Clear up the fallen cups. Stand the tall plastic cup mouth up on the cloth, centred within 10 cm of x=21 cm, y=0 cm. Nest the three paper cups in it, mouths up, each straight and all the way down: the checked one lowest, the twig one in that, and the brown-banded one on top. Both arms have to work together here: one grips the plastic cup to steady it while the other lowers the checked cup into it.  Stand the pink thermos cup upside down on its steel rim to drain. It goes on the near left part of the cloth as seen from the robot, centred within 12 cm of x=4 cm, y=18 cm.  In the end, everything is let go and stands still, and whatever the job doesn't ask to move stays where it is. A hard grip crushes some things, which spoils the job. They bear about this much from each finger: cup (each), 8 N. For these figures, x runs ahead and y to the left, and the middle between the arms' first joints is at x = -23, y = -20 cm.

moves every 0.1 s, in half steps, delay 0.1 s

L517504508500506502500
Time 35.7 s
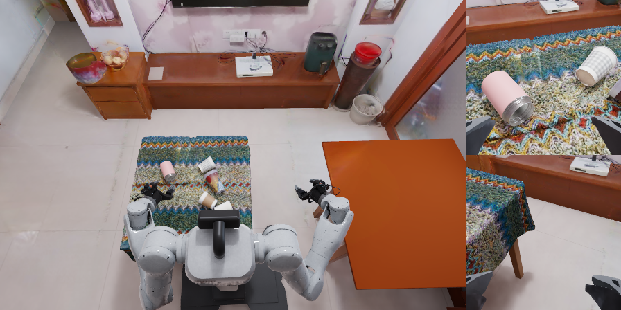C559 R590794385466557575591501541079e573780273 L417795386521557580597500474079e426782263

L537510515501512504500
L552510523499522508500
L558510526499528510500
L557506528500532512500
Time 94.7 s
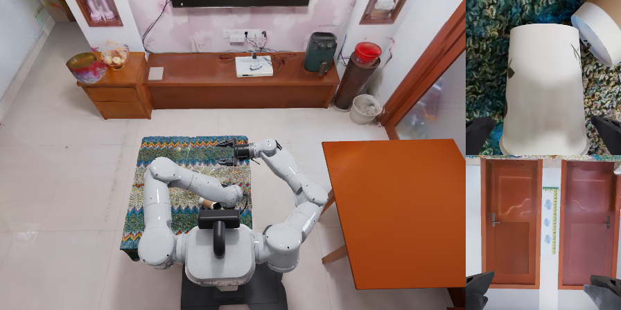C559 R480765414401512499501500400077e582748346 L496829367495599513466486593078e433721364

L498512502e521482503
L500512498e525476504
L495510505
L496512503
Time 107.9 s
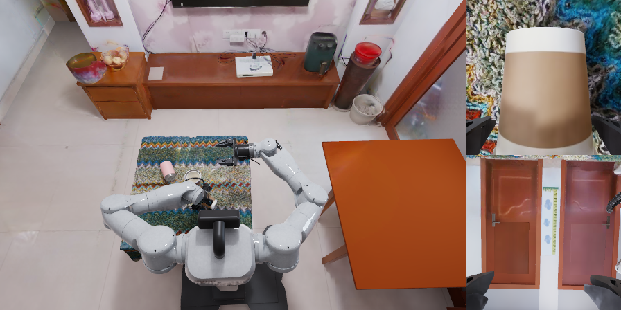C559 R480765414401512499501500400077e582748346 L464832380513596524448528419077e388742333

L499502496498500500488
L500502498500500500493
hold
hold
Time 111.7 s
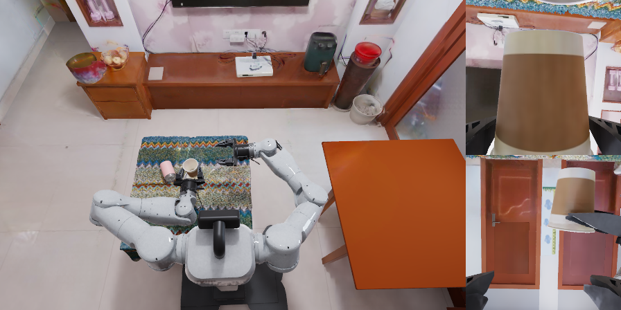C559 R480765414401512499501500400077e582748346 L450782405498518598400506496068e384730333

L493520507505502505500
L495518505505500505500
L498514502505500505500e499522490
L496514503e495524482
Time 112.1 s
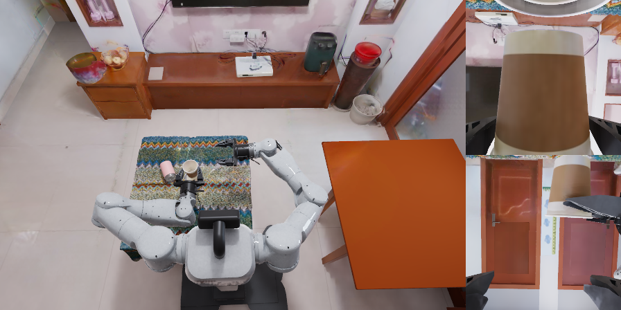C559 R480765414401512499501500400077e582748346 L450785405499514599400502498068e384734332

L494510503502500502500
L495508505503502504500
L495510505503502504500
L494506503
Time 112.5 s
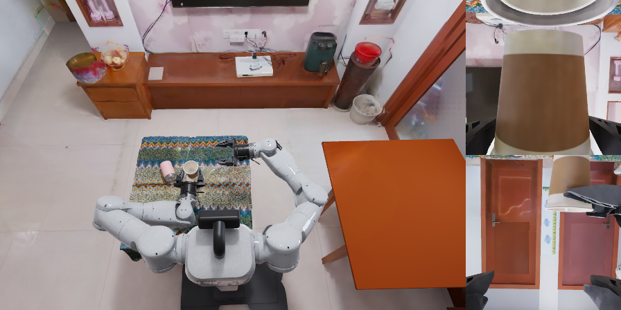C559 R480765414401512499501500400077e582748346 L449787406499513599400501499068e384737330

L498504502e496514488
L500500502e496512488
L494498503
L496496503
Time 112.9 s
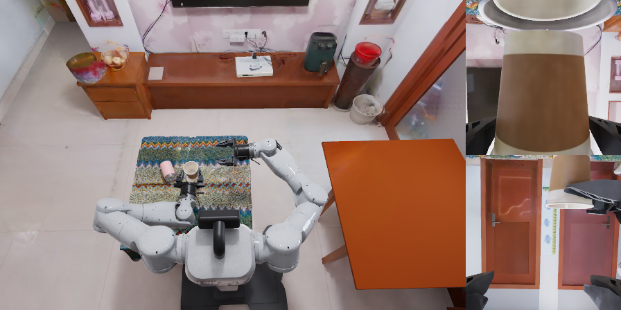C559 R480765414401512499501500400077e582748346 L449788406500513599400500500068e383738329

L496496503
L498498502
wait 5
L500518500498498498500
L500534500495498495500
L502546498495500495500
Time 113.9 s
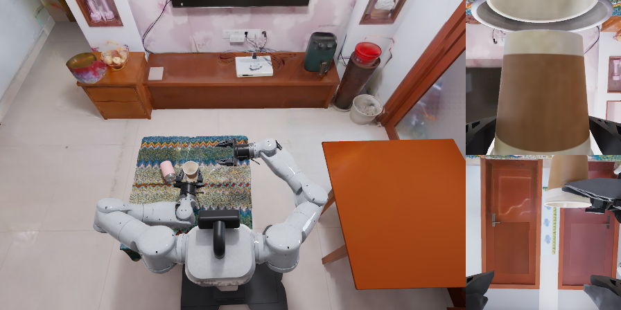C559 R480765414401512499501500400077e582748346 L448791406498514599400502498068e384740329

L502550498e509536493
L502552498e510540488
L499550496
L502538498
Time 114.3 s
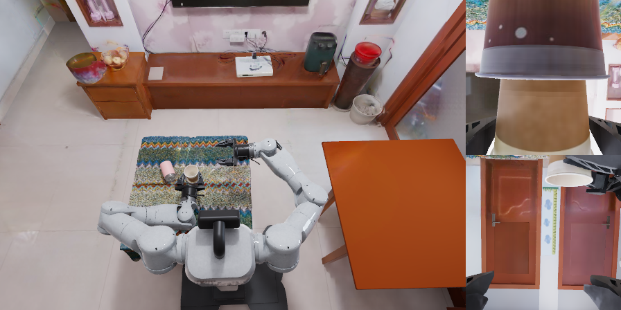C559 R480765414401512499501500400077e582748346 L448801406499515599400502498068e386745328

L504530499
L504520499
L502514498e500520484
L502508498500500500511e497516482
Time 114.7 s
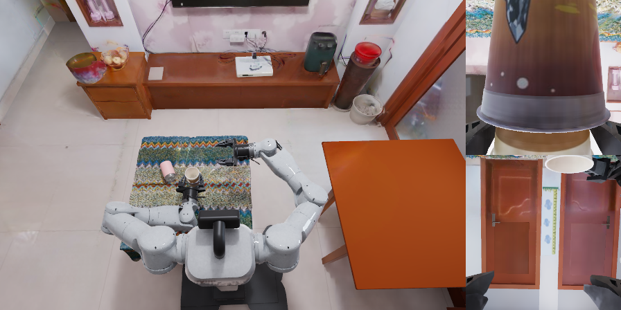C559 R480765414401512499501500400077e582748346 L449805406500515599400503499068e387748328

L496504499500498500511
L500500500500500500507
hold
hold
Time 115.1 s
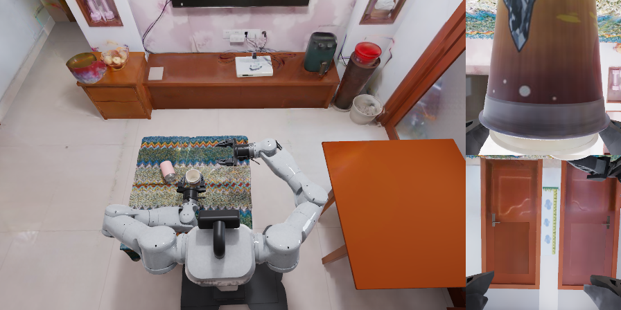C559 R480765414401512499501500400077e582748346 L449805406499515599400502498078e387750326

hold
L500482486
L500464470
L489456469490496497500
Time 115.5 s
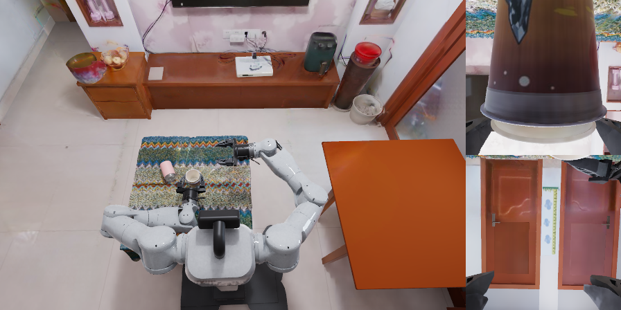C559 R480765414401512499501500400077e582748346 L449802403499515599400502498078e385747325

L480458475477492495500
L471464496471490494500e466458463
L464472515469490492500e471460466
L457482525469488492500
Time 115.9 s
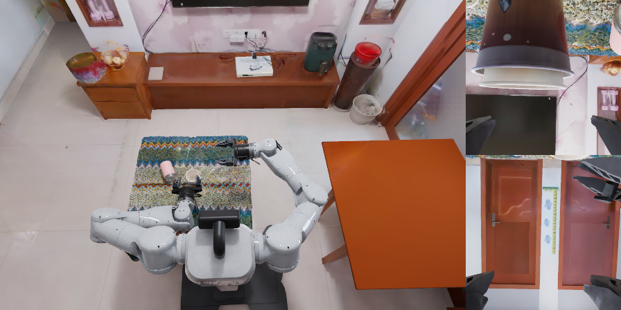C559 R480765414401512499501500400077e582748346 L442798401492538592401504490078e379740319

L460484528471488494500
L462488530471488492500
L462490532471488492500
L461490536471488494500
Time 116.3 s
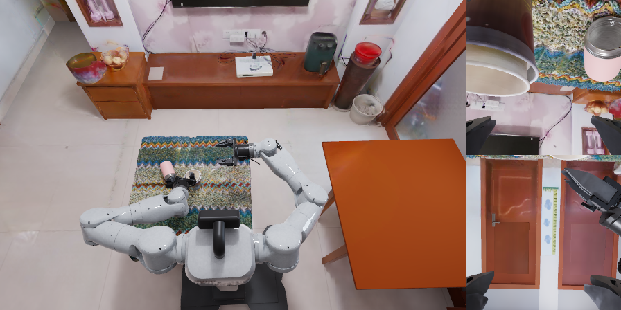C559 R480765414401512499501500400077e582748346 L434799405488561579402505481078e377733317

L459494536471488492500
L459496536471488492500
L459498536471488492500
L459500538471490492500
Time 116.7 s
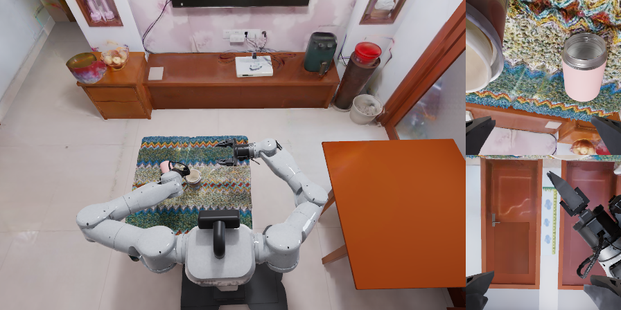C559 R480765414401512499501500400077e582748346 L426800410486579560404505471078e377730320

L457504537469490492500
L455508539468488491500
L453510539468488491500
L451518540468490491500e529512546
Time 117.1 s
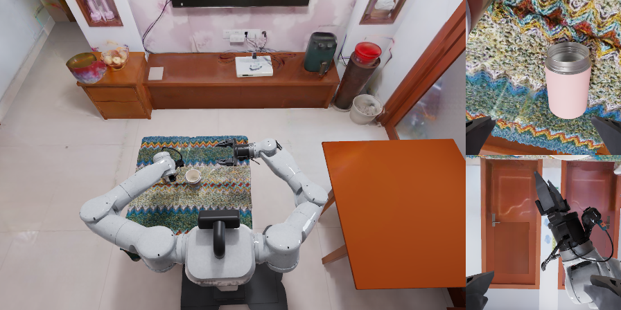C559 R480765414401512499501500400077e582748346 L418803415489592536407503464078e380730327

L455522539473490492500e531516546
L466520527481492495500
L478522517487496496500
L484524514490496497500
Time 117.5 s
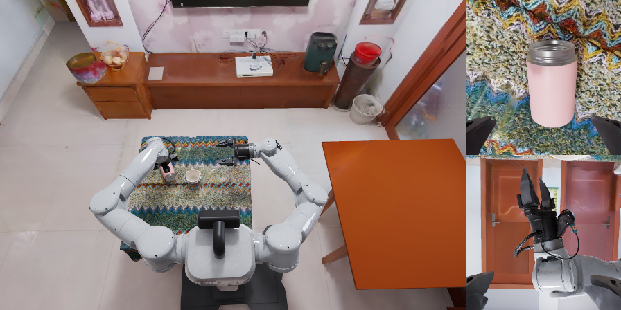C559 R480765414401512499501500400077e582748346 L411808421492597521408501460078e385732335

L488524512490496497500
L491522507492498497500
L493518505494498499500
L494516503
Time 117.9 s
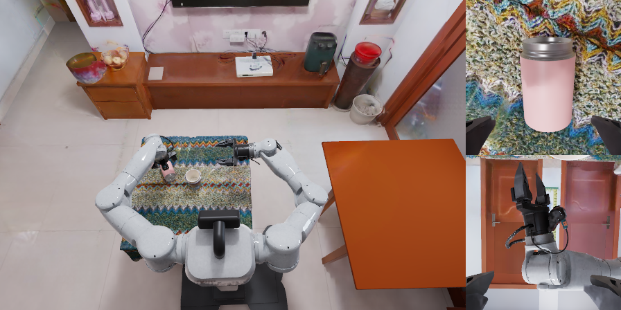C559 R480765414401512499501500400077e582748346 L409811423494599516409501458078e389733338

L496514503496500499500
L496512501494500499500
L496512503
L496512503496498501500
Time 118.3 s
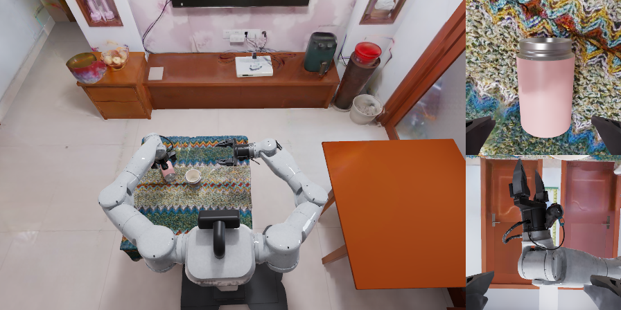C559 R480765414401512499501500400077e582748346 L408814424495599513409500458078e390733340

L496510503
L500506500
hold
hold
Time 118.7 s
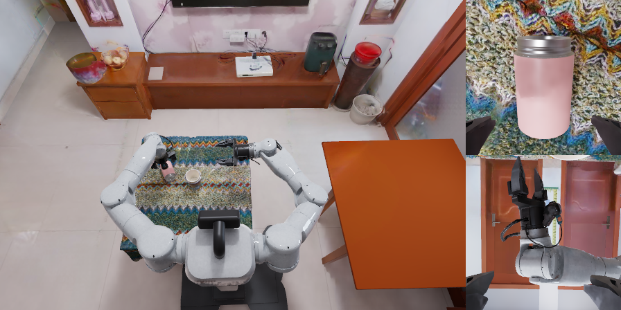C559 R480765414401512499501500400077e582748346 L407814424494599512410500457078e392734341

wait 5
L496528503
L493552505
L492544499
L494534499
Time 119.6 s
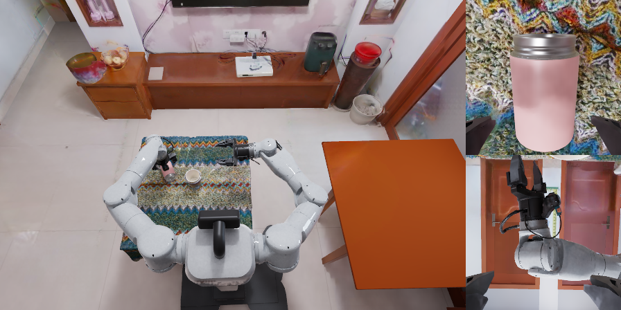C559 R480765414401512499501500400077e582748346 L407822425494599511410500457078e393736342

L497534505
L498536500
L496528501
L496522503
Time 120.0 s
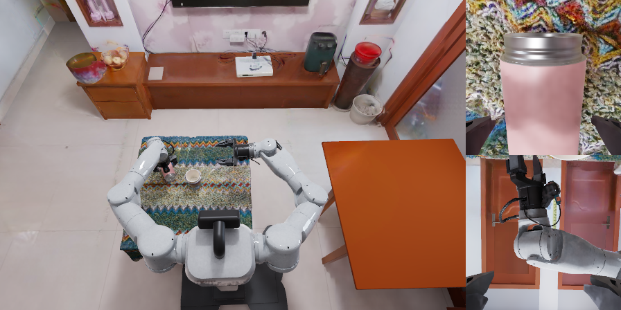C559 R480765414401512499501500400077e582748346 L406828425494599512410500457078e395739343

L498518500
L498514500
L498512500
L498512500
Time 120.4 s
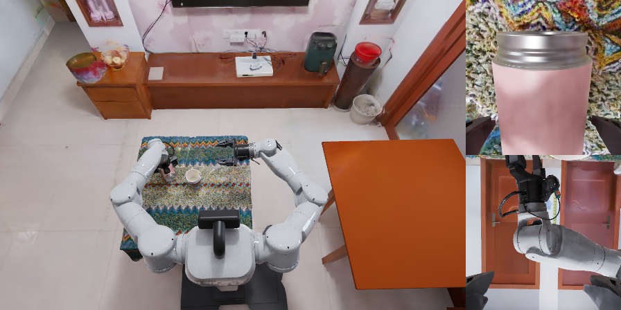C559 R480765414401512499501500400077e582748346 L406831426494599512410500457078e397740344

L498512500
L498512500e507494509
L498508500e505492507
L494500503500500500485
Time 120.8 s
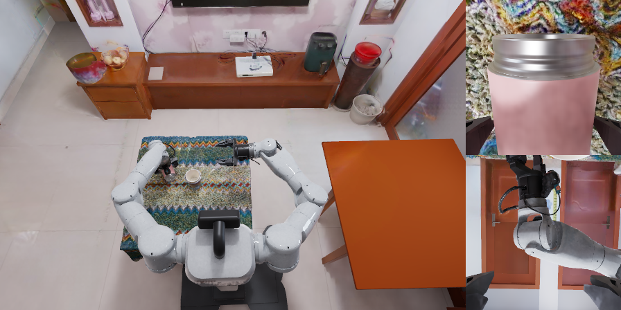C559 R480765414401512499501500400077e582748346 L406834425494599511409500458078e397740345

L499498504500498500485
L498498502500498500492
hold
hold
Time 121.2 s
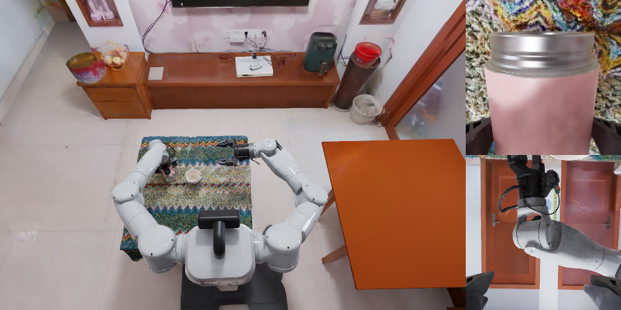C559 R480765414401512499501500400077e582748346 L406834426494599511410500457066e397739345

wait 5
L500474500
L500452498
L497434492511500506500
L493428483522498513500
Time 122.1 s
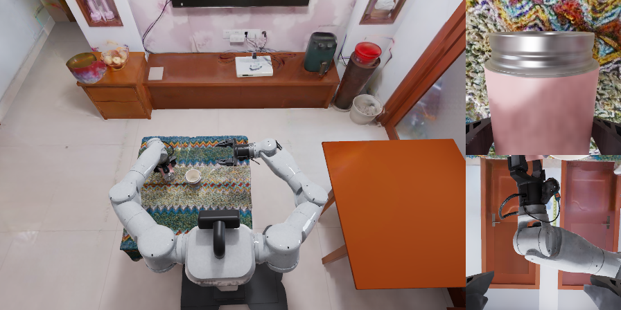C559 R480765414401512499501500400077e582748346 L405826425492599513410499455066e393736341

L491440469527498518500
L490454461529498520500
L492470457529498520500
L491482453529500520500
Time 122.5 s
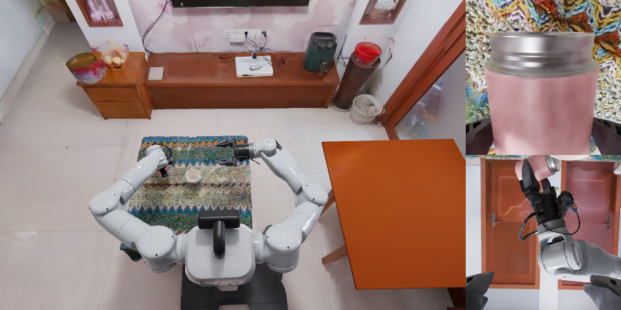C559 R480765414401512499501500400077e582748346 L400814419476591534413496451066e382732329

L493488453529500520500
L493490453529500520500
L495492454529500520500
L493494453529500520500
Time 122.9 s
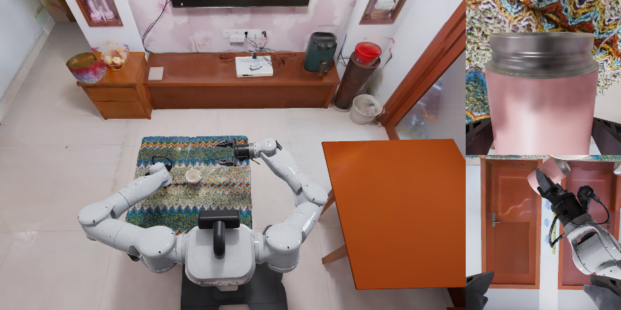C559 R480765414401512499501500400077e582748346 L397810412462575554415495448066e377731318

L493498453529502518500
L491502451529502516500
L490504449529502516500
L490506447529502516500
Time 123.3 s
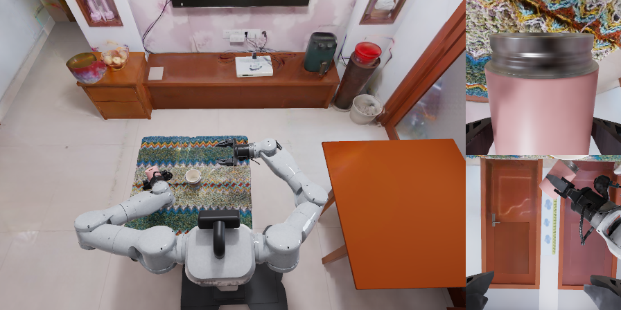C559 R480765414401512499501500400077e582748346 L394808404454553571415496448066e375732312

L490512445531502516500
L490518447526502514500
L494522460513502508500
L498526476509502505500e505524491
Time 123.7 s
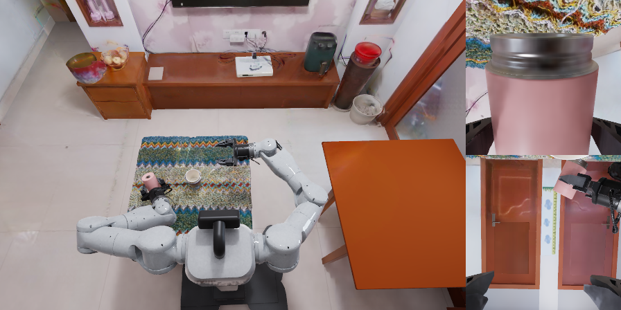C559 R480765414401512499501500400077e582748346 L392809395451534580415498448066e375736309

L498524486509502505500e505528495
L498526484507500503500
L499518490507500503500
L501516492
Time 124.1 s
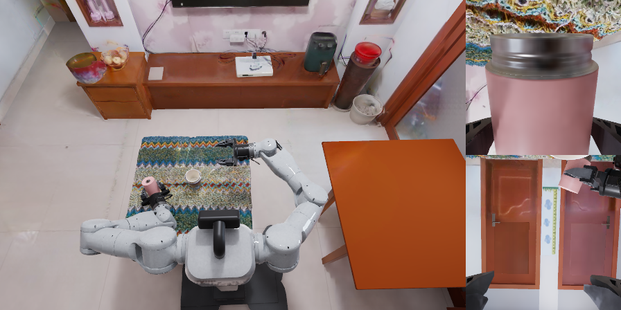C559 R480765414401512499501500400077e582748346 L391812393450527583414499449066e376740309

L501516492502500502500
L501512494504500501500
L501514494504502501500
L501514492e504520487
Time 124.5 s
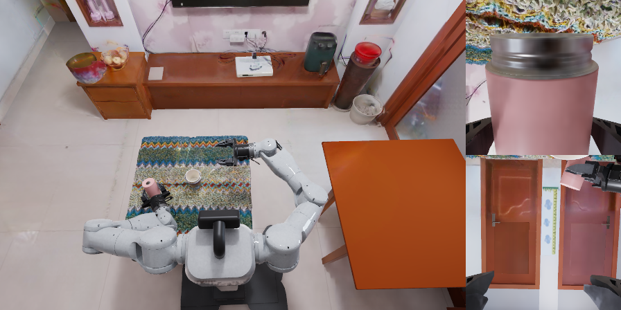C559 R480765414401512499501500400077e582748346 L391814392450524584414500449066e377742309

L501512492502500502500e504520485
L501506496
hold
hold
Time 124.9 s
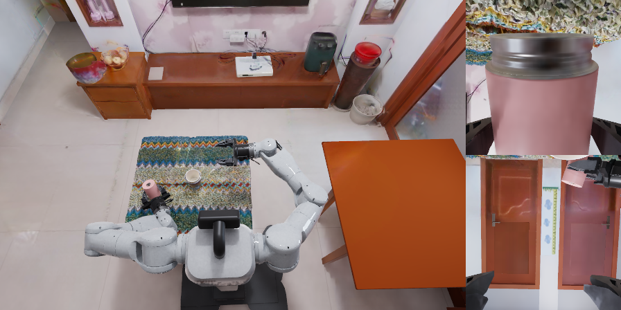C559 R480765414401512499501500400077e582748346 L391816391450523584414500449066e377745308

hold
L501514504498500498500
L501528504
L500524502
L500518500
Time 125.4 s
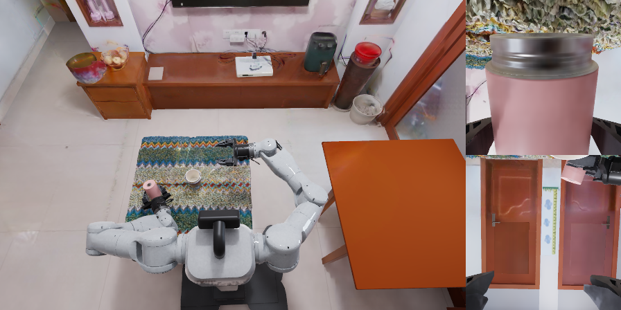C559 R480765414401512499501500400077e582748346 L391819392450523583414500449066e378746308

L506512487e502512484
L514510474e500514476
L517512467
L520512469
